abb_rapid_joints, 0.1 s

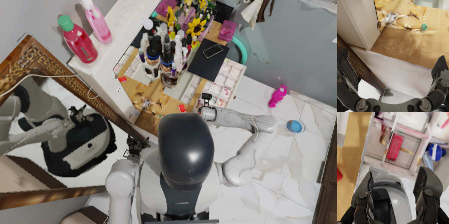R joints 2 -42 -31 -104 44 53 -2, 438 -238 186, 44 -7 -90, -16 -99 0, 69. L joints 139 -82 -90 -114 87 -6 19, 253 239 224, 96 -15 -25, -15 -99 0, 121. Camera 29 34 1449, 30 0 -95, -3 -100 -1
T_ROB_R: MoveAbsJ [1.7,-41.6,-31.4,-103.9,44.0,53.3,-2.3], vmax, fine, tool0;
T_ROB_R: g_MoveTo 69.0;
T_ROB_L: MoveAbsJ [138.6,-82.5,-90.4,-114.4,87.3,-5.6,19.4], vmax, fine, tool0;
T_ROB_L: g_MoveTo 120.6;

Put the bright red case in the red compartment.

T_ROB_R: MoveAbsJ [3.1,-45.7,-33.1,-104.0,41.0,51.5,0.2], vmax, fine, tool0;
T_ROB_R: g_MoveTo 69.8;
